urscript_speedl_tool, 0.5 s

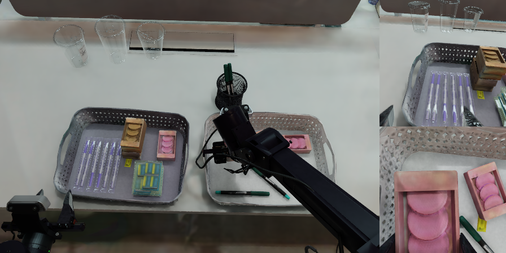R 125 747 358, 2 88 47, 100 -6 8, 50. L -292 710 222, 3 25 97, 100 -6 -2, 61. Camera 870, 1 87 49, 100 -1 0

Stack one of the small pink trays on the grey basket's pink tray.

speedl(in_tool([-0.045, -0.169, -0.072, -0.11, -0.01, 0.19]), a=5) # right
rq_move(127) # right
speedl(in_tool([0.000, 0.000, 0.000, 0.00, 0.00, 0.00]), a=5) # left
rq_move(74) # left
